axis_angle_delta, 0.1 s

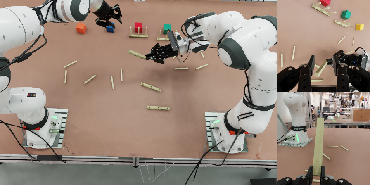R 349 -55 172, -23 96 -18, 97 22 -6, 17. L 428 112 350, 16 -46 -87, 29 -82 49, 40. Camera -315 0 1169, 40 -1 -91, 2 -100 2

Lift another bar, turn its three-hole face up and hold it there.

right position: 3.1 -1.1 1.7; rotation: 0.92 -0.04 0.40 7.7; gripper: 0.0
left position: -0.1 -2.5 0.1; rotation: -0.85 -0.47 0.23 0.5; gripper: 4.1
